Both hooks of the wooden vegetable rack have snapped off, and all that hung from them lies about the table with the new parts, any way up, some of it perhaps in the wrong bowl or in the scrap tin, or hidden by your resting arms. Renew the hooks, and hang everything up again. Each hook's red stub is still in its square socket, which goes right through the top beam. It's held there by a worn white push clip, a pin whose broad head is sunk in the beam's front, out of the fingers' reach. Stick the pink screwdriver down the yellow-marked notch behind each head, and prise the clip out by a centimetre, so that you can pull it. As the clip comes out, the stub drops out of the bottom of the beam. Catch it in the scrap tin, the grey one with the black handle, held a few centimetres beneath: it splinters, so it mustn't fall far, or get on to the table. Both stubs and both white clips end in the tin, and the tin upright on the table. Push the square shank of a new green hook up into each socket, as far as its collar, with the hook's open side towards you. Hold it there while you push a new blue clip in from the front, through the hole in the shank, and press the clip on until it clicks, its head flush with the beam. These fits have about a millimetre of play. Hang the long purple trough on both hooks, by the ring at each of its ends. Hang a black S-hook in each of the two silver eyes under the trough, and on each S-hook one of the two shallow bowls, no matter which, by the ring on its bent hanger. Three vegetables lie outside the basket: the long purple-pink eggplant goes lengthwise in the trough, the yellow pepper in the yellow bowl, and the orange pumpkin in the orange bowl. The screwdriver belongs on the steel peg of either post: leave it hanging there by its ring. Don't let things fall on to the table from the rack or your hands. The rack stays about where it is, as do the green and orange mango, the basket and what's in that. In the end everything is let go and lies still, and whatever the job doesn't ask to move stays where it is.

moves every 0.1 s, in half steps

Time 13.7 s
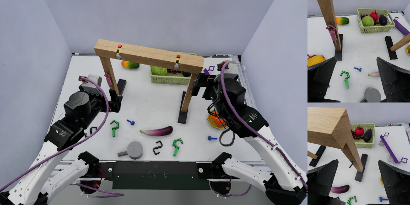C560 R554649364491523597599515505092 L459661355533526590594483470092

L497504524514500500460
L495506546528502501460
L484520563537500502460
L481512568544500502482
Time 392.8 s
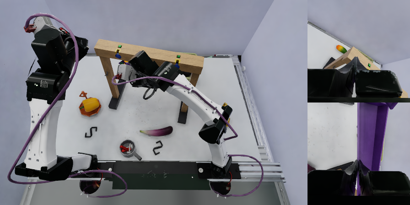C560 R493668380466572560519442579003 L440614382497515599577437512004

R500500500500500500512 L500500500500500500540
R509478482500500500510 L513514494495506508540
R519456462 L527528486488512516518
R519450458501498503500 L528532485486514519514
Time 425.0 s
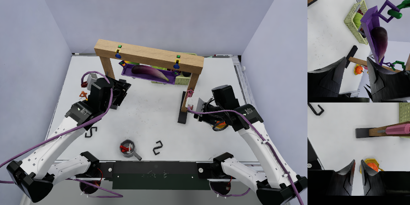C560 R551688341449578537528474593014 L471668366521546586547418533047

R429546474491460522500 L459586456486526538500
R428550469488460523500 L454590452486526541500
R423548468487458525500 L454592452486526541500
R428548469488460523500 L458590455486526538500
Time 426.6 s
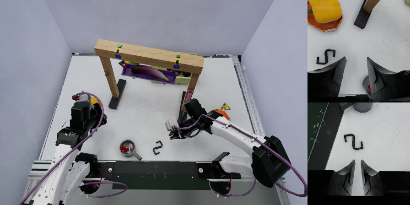C560 R520717327420557480473496596014 L438704349506565576595473516047

R453538440485464524500 L459584448483526534500
R456534442486468522500 L460584451483528534500
R461528445487472520500 L465580454483524532500
R472528447487480513500 L470576462485522528500
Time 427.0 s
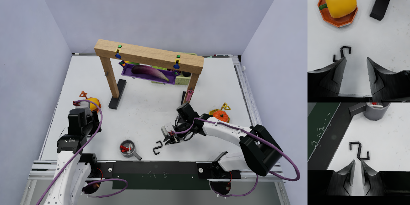C560 R514723322420551468462498592014 L430713344499568573599491511047

R479524451487486509500 L477568469487522525500
R483522452488490504500 L479562473489518521500
R490520456486492500500 L484550480492514516500
R497516463486494500500 L498542492493512507500
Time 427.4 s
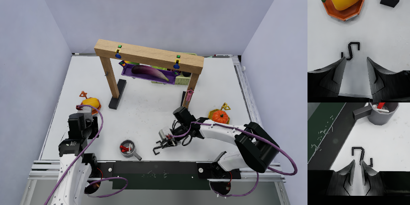C560 R511726319420549465459498591014 L425719341494570571600503505047

R502512471488494500500 L504540498493508500500
R505510470488494500500 L508538503493506496500
R506510471488494500500 L510540504492504495500
R507510469489494498500 L512540503492504495500
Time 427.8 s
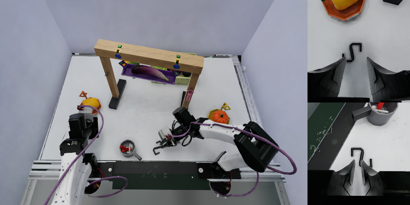C560 R511726319420548465459497591014 L424722342494571570600505505047

R507510469488494497500 L513540501493504493500
R509512468488494497500 L512538500493502493500
R507510469488494497500 L511532497493502493500
R509512468488494497500 L512528496493504493500
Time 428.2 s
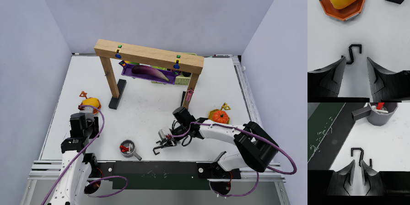C560 R511726319420548465459497591014 L424724343494571570600505504047

R507510469488494497500 L511524493494502494500
R509510468488494497500 L513524491494504494500
R507512469488494497500 L514524490493504493500
R507510469488494497500 L514526490493502493500
R507510469488494497500 L514526490493504493500
R507510469489494498500 L514526490493504493500
R507510469489494498500 L512526489493502493500
R507510469489494498500 L514526490493504493500
R507510469489494498500 L514526490493504493500
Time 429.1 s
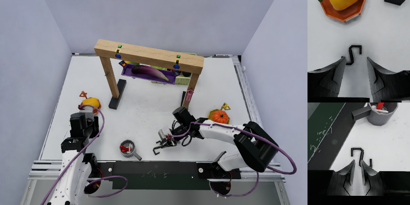C560 R511726319420548465459498591014 L424724344494571570600505505047

R507510469489494498500 L514526490493504493500
R506508471489494498500 L514526490493504493500
R504504479491496499500 L515526488493504493500
R503500488494496501500 L512522489493502493500
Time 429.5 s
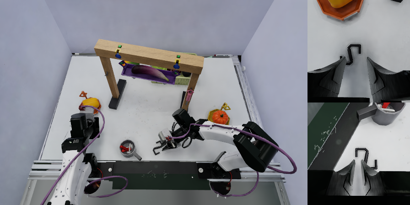C560 R511727316421549463458501591014 L425726343495572569600504504047

R502500489494498501500 L510514492496502495500
R503500492 L508508495
R503500492 L508508495
R501498494 L508508495
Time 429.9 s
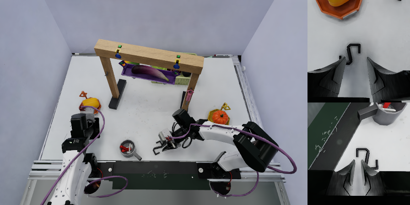C560 R511727316421548462457501591014 L425726343495572569600504503047

R501498494 L506508494
R501498494 L506508494
R501498494 L505508496
R501498494 L508508495
R500500496 L508508495
L506508494
L505508496
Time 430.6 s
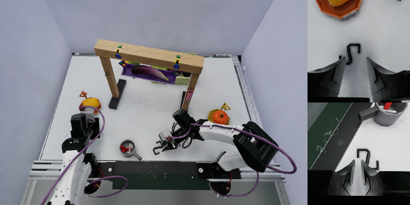C560 R511727315421547461457502590014 L425726343495572569600504503047

L505508496
L508508495
R491506499500500500500 L506512509501502498471
R484512499503500502500 L508514521504502498471
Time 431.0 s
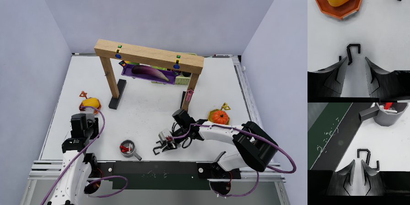C560 R511728315421547461457503590014 L425727343495572569600504503029

R482510498 L505514522504500498479
R484510499 L507514519
R485508502503502502500 L508512514504502498500
R486510503 L508512510
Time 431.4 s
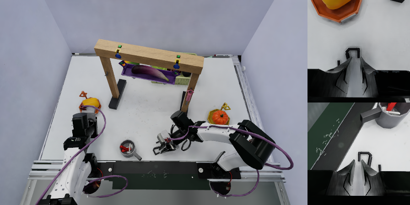C560 R509729314421546459456503590014 L425729346496571570600504503018

R489510503 L507512507
R489508503 L507512507
R490506505506502499500 L507510507
R490508505506502499500 L505510508
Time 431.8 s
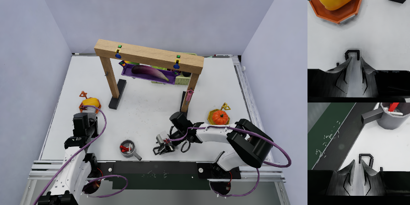C560 R508730312421545458455504589014 L425730347496571570600504502018

R490508508506502499500 L506510506
R490508508507504500500 L506510506
R489508507508504498500 L506510506
R489508507508504498500 L506510506
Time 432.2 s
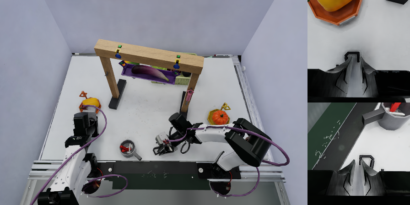C560 R507731312421545458455504589014 L425731348496571570600504502018

R487510509507504497500 L506510506
R491512511507504497500 L505512503
R492512509507504497500 L505512503497500498500
R493508507507504497500 L506510501
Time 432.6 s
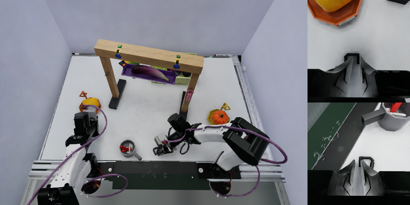C560 R506732311421545458455504589014 L425732348496572569600504502018

R496508507507504497500 L506508501
R496508510507504497500 L506502501
R498508511507504497500 L506498501
R498506511507504497500 L504500500
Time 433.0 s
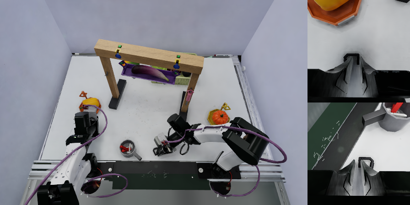C560 R506732311421545458454504589014 L425733349496572569600503502018

R498506511507504497500 L504500500
R498506511507504497500 L504500500
R498506511507504497500 L506500499
R498506511507504497500 L506500499
R498506511507504497500 L506500499
R497504508506504499500 L506500499
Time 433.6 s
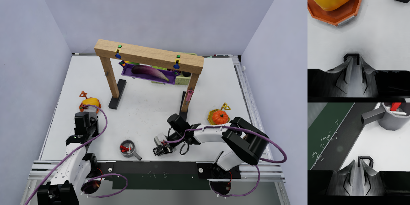C560 R506733312421546459455503589014 L425733349496572569600503502018

R499502506 L506500499
R498500503 L504500500
hold
hold
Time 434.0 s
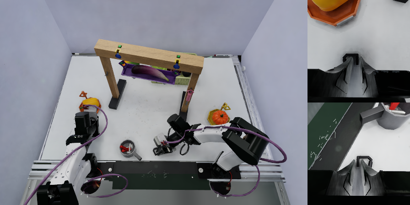C560 R506733312421547460456503590014 L426733349496572569600503502018

hold
R499498502502500501486 L501500498501498498482
R499498502500500500486 L501500498501500498482
R499500502500500500493 L501500498500500500491
